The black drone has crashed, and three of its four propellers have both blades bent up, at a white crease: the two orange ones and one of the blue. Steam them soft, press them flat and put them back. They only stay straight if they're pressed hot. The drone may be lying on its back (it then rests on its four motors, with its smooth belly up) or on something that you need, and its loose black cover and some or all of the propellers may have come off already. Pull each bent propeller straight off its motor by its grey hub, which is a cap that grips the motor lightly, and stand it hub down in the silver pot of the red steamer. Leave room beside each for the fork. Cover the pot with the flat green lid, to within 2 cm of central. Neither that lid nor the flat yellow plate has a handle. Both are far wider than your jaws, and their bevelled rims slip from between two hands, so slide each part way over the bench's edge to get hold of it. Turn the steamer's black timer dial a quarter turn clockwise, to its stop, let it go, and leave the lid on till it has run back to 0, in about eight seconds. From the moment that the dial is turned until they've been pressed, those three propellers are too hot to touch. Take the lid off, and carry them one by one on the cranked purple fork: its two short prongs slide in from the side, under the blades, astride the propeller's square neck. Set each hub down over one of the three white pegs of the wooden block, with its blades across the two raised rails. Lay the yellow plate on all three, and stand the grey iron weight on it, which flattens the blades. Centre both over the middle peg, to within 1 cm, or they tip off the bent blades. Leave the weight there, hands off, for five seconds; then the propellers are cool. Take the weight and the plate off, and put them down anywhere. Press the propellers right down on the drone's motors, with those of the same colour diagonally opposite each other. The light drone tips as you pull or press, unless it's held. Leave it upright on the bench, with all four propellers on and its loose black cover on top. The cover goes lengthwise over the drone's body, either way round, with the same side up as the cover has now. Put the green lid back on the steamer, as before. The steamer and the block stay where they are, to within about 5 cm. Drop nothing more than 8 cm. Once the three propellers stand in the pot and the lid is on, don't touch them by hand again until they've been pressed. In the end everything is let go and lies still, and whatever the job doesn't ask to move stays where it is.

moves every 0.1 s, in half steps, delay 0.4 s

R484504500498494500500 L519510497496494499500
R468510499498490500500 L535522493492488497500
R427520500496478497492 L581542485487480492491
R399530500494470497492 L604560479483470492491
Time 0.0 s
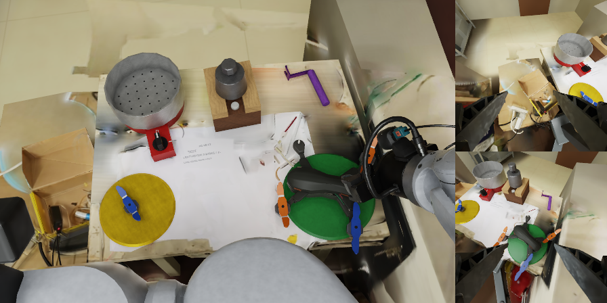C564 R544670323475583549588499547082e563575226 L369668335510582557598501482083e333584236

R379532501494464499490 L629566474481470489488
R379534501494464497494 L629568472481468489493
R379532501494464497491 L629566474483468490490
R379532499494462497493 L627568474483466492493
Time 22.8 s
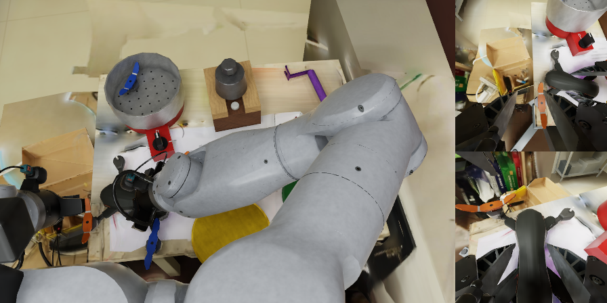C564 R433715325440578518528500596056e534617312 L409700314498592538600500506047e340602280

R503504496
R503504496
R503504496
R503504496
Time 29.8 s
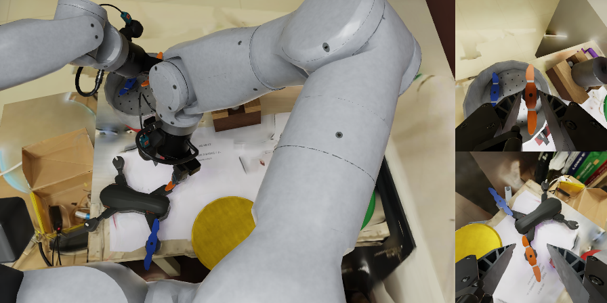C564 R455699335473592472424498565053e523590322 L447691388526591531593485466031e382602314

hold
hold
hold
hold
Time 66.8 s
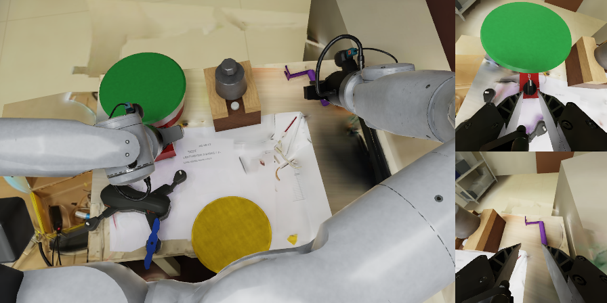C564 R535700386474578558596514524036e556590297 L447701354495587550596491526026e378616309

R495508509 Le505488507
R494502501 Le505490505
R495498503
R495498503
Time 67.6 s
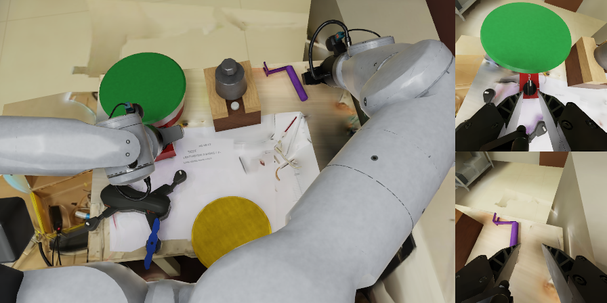C564 R536708399478580555596507529036e545600310 L447701354495587550596491526026e379615310

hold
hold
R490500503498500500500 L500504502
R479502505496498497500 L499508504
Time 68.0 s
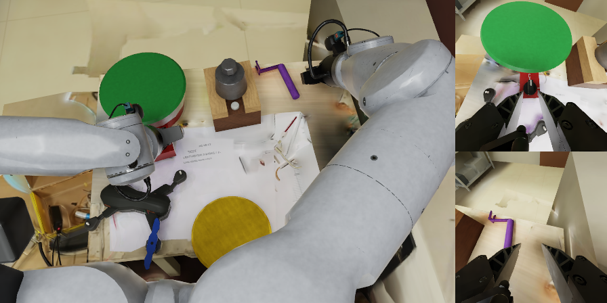C564 R536708399477580555595507529036e544600310 L447701353494587550596491526026e379615310

R458502512494498497500 L499516508
R443500518494496497500 L499524510
R434500521494494499500 L496526512
R434500521492496497500 L496526514
R449502515494498497500 L497520510
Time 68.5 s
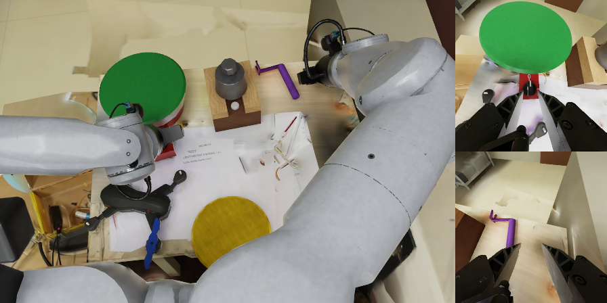C564 R532709399478582552596507529036e542601311 L447702354495587550596491526026e379615310

R462502511 L497516506
R487502504 L500508502500500500495
R496502501 L500504500500500500495
L500502500500500500492
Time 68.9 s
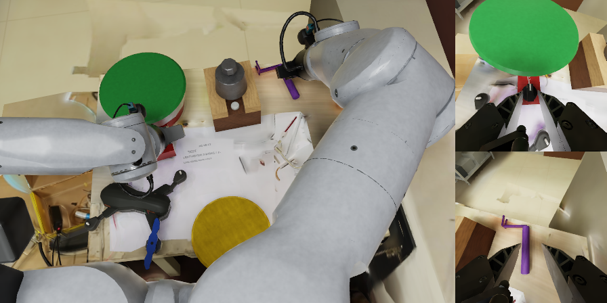C564 R520709403478585548595507531036e537601315 L447707357495587550596491526026e380617310

L500502500500500500492
L498502500500500500492
L500502500500500500493
L498502500500500500494
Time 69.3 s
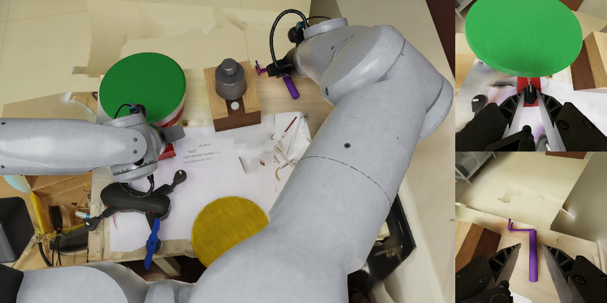C564 R518710403478585548595507531036e535601316 L447708357495587550596491526020e381617309

L500500500500500500495
L500500500500500500495
L500500500500500500495
L500500500500500500506
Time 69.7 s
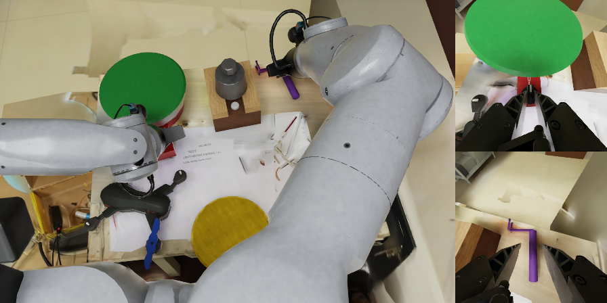C564 R518710403478585548595507531036e535601316 L447708357495587550596491526012e381618309

L500500500
hold
L500500500
R502510500498498500500 L498500500499510506500
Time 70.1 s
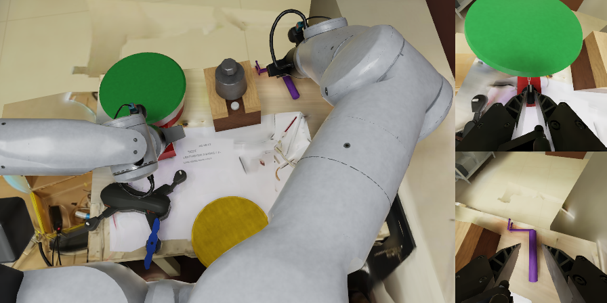C564 R518710403478585548595507531036e535601316 L447708357495587550596491526012e381618309

R502518500 L498500500498520512500
R500530498 L496500499497540524500
R498534498 L496500499497556534500
R498532498 L496500499497564538500
R498526498 L496498501496566540500
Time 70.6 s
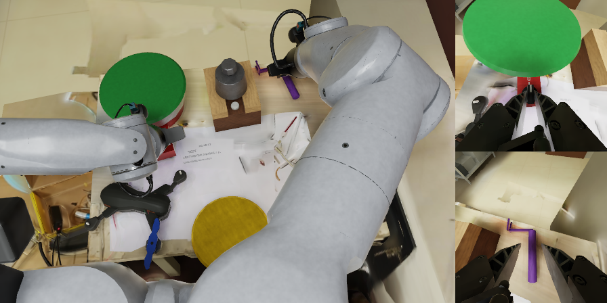C564 R519711404478585547595507531036e534603316 L447708357495587550598495519012e381616310

R498514500500500498495 L493498503497566538500
R496504499500500498495 L493498503497564538500e519468511
R496500499500500500492 L493498503496564540506e521470511
R498498502500500502492 L493498503496564540500
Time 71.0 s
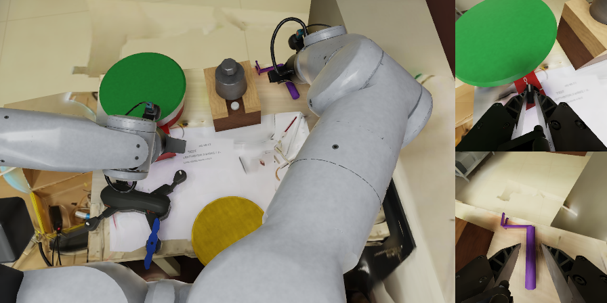C564 R519717403478586547595507531036e532608317 L446708357495587549595520475014e384610313

R500496502500500500492 L495496505497566538506
R500498500500498500492 L495496505497566538500
R500498500500498500492 L495496505499564538500
R502498502502500500492 L495496507499562538506
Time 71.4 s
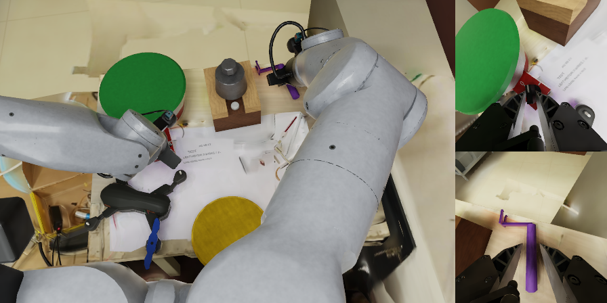C564 R519718403479586547595507531027e531609317 L446708357495587549564541435017e389602315

R502500500500500500492 L495496505498546528500
R502500500500500500493 L495496505499530520500
R502500500500500500495 L495496505501514510500
R500502500500500500495 L497496506
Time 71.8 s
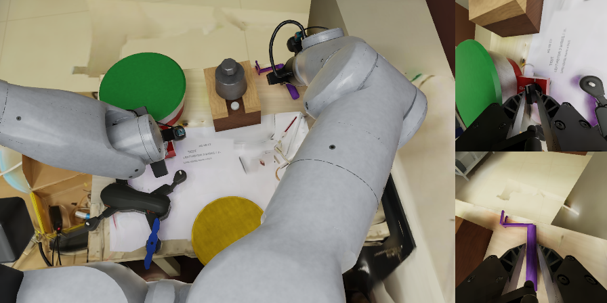C564 R518718403478586547595506532017e531609317 L446708357495587549515549414018e396595317

R500502500500500500506 L497498506
L497498506
L497496506
L497496506
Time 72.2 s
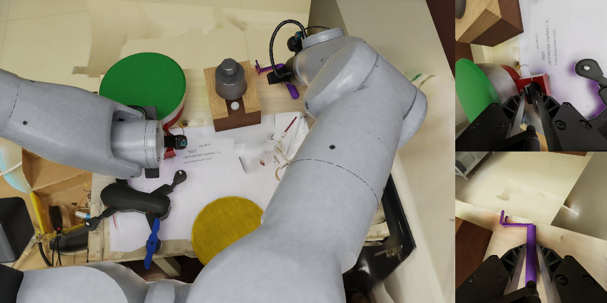C564 R519718403478586547595507532017e531609317 L446708357495587549500549413019e401591317

L497498506
L497498506
L497498504
R501494496500500500490 L497498504502500500490
R505486497 L497498504
R515472494 L497498504502500500514
R523460493 L497498504502500500505e514486500
R531460468500486500490 Le518484499
R536464445500470502490
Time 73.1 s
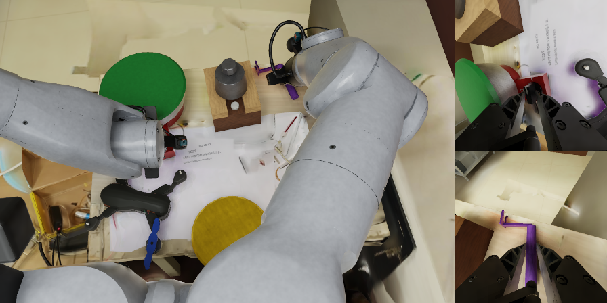C564 R518717402478586546594507532016e532607316 L446708357495587549500549413019e402590317

R545472428499466504490 L503488494
R545474426499466504490 L503478490
R533476424499464504490 L513462478497496493500
R523476426499464504490 L521452467494494487500
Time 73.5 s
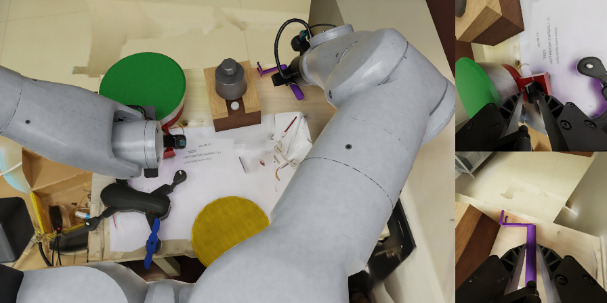C564 R522711395472586542590508543016e538600314 L445708358494586550499550413024e403588317

R506478432503464507490 L537466469485480462500
R497480439509462509490e535492467 L544488474477466438500e422502493
R482484441510462514490e531500468 L548500475471458431500
R474484444512464516490 L555504469469458431500
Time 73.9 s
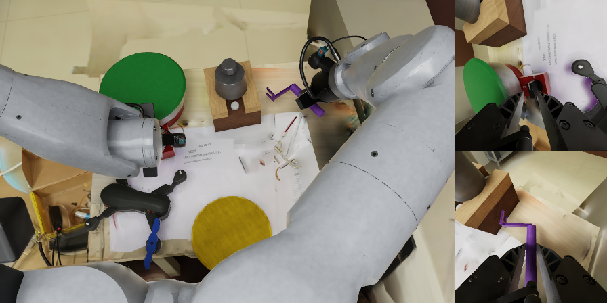C564 R527708379459586532574511566016e547594308 L447700355496587549503549413023e398586317

R464488440512462516490 L559504468461460434500
R460490442512460514490 L553504467454462439500
R458490443512460514490 L556498478452462439504
R456492441510460514490 L556498476452464439500e455574475
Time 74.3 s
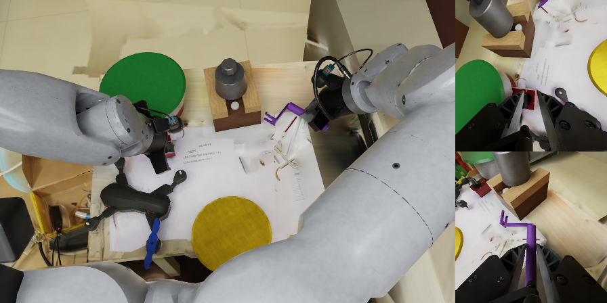C564 R523704366444579523551510586016e552593304 L458698351527589537543523413023e385588315

R456492441510462514490 L555498480452464441500e464582473
R456492443510462514490 L556500478450464440500
R466494457508470511490 L560498476443468443500
R476496472505480507490 L562498475437476449500
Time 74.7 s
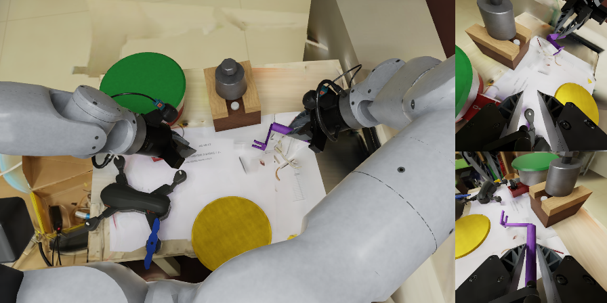C564 R514702354431571511522506597016e553594302 L469697345558579519563471428026e374600311

R488498488501492504490 L564494479436480451500
R494498499e507506493 L565494481436480451500
Re509506491 L551498485453484463500
R504498503 L538500489469490475500
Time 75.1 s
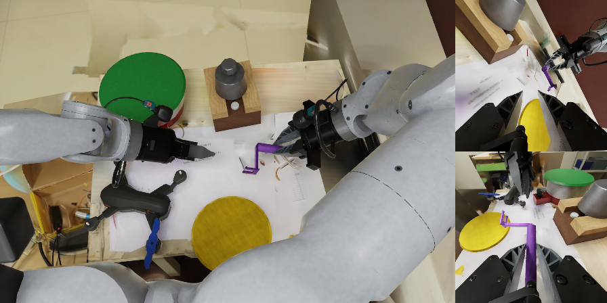C564 R507701345425566500500501600017e553595303 L480696341583556506554424463027e371615306

L523496495484494486500
L514498500495498495500
L510496501
L510494501
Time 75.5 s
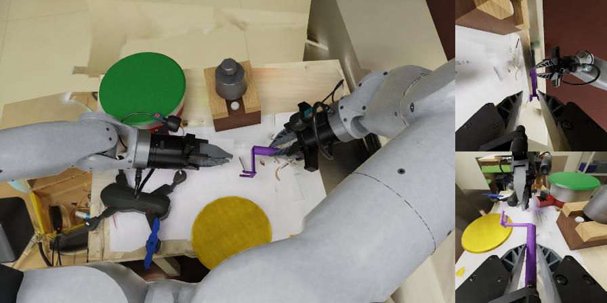C564 R506701345424565499499501600017e553595302 L489695337594533499533406497027e376626304

L510494501
L510496501
L506498499
hold
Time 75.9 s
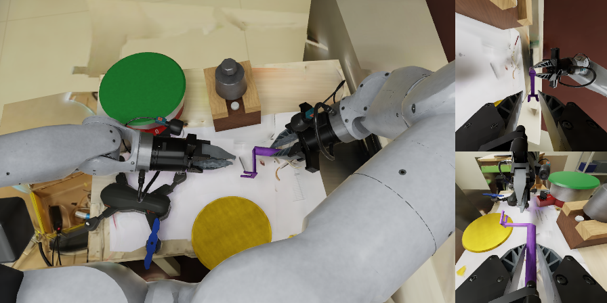C564 R507701345424565499500501600017e553596302 L489695337595532499532405500027e377628303

hold
hold
hold
hold
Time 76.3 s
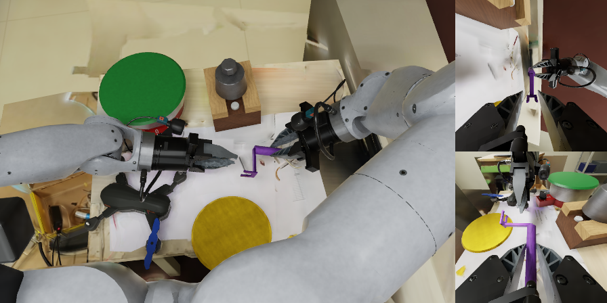C564 R507701345424565499500501600017e553595302 L490695337595531499531405500027e378628303

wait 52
L508502499
L516504498
L526508500498498498500
L534512501
L536512501
L536512501
L526510502
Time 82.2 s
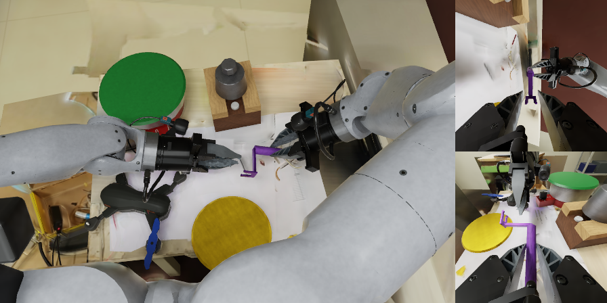C564 R507701345424565499500501600017e553595302 L493695337595531499531405500027e380629304

L518506501
L508504503500500500473
L502504502500500500473
L500502502500500500486
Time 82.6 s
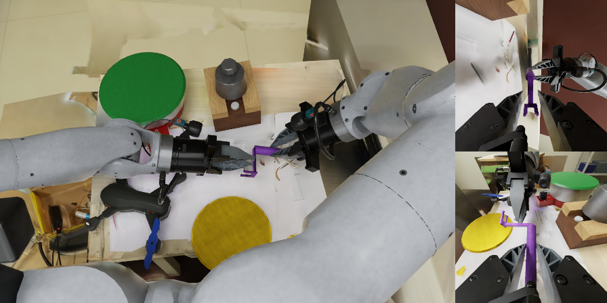C564 R507701345424565499500501600017e553595302 L500697337595530499530405501027e385631304

L500502502500500500491
L500502502500500500491
L500500502500498500491
hold
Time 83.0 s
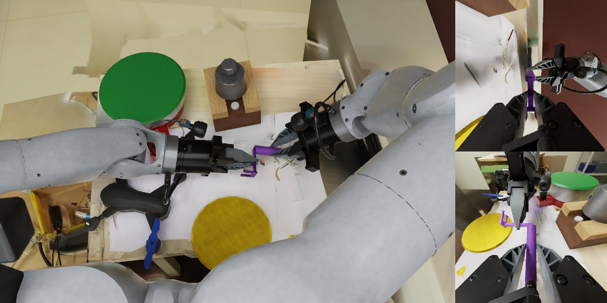C564 R507701345424565499500501600017e553595302 L501698337595530499530405500010e387632304

hold
hold
hold
hold
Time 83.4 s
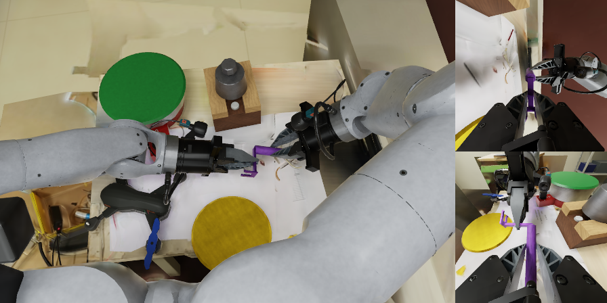C564 R507701345424565499500501600017e553595302 L501698337595530499530405501010e387632304

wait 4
R498500500500500500514
R498500500500500500509
R500500500500498500506
hold
hold
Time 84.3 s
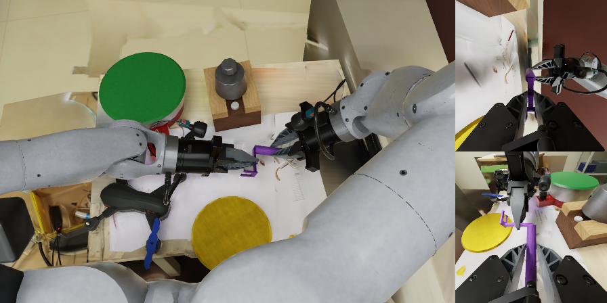C564 R506701345424565499500501600018e553595302 L501698337595530500530405501010e387632304

hold
R500502500500500500515 L500502498
R500500500500500500515 L498504498
R500500500500500500509 L498510500528510500491
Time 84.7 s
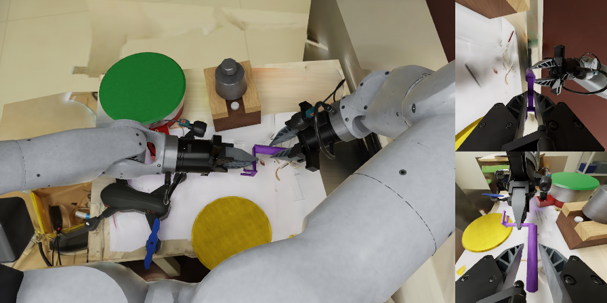C564 R506700345424565499499501600025e553596302 L501698338595530500530405501010e387632304

L496516501559520500491
L495520505571524500491
L495520509575524501491
R498500502500500498500 L494522511577524501491
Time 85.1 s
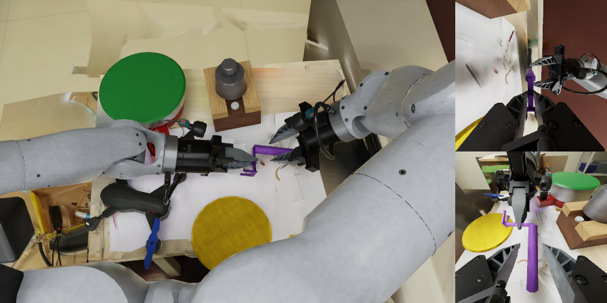C564 R506701345424565499499501600040e553596302 L501698337596530500529405492010e388632304

R496500501501502496500 L494520513577524501491
R494500499501500494500 L495518518577524501491
R494500499499500492500 L495514520577526501491
R494500501499502490500 L497510522577526501491
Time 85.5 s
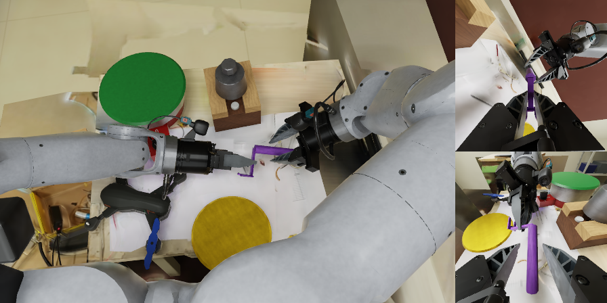C564 R506701345424565499499501600040e553595302 L500702339596529500523424439010e391631306

R490498501501500492500e505488493 L497508524575524501491e522502501
R490498499501500492500 L499506520557518500491e516504500
R492498501501502492500 L500502516536510499491
R494498501501500494500 L501502506518506501491
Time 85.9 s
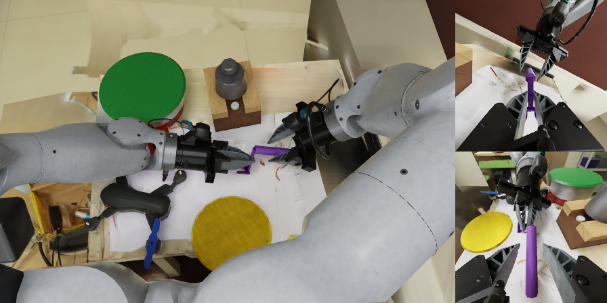C564 R505701345428569499500501600040e553593302 L499705342596530499509469405010e396630307

R496498501
hold
hold
hold
